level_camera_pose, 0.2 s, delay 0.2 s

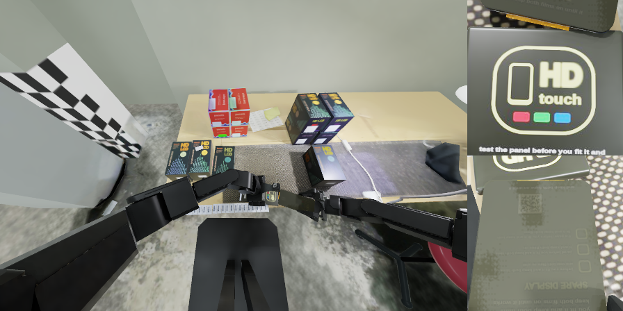R 292 604 106, -73 64 25, 33 1 94, 71. L 132 610 145, 54 84 -7, -13 0 -99, 80. Base. Camera 627, 0 87 50, 100 0 0
R573651276427564525533501594071 L533653286554584493487500401080 B500500500

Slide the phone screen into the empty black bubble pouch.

R573652277427564525533500594066 L533653285555583492484501401065
